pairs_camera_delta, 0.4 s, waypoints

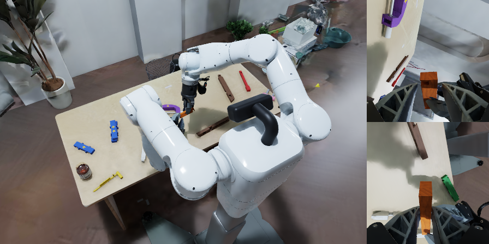R 11 -51 1216, -8 83 56, 22 56 -80, 11. L -11 -26 1217, 27 -71 65, -38 -70 -60, 30. Camera 1099, 0 -62 -78

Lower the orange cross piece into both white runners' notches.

R: position x=+0 y=+0 z=+0 grip=-11 | L: position x=-9 y=+22 z=-20 rotation rx=+0.0 ry=-0.1 rz=-0.1 grip=+1
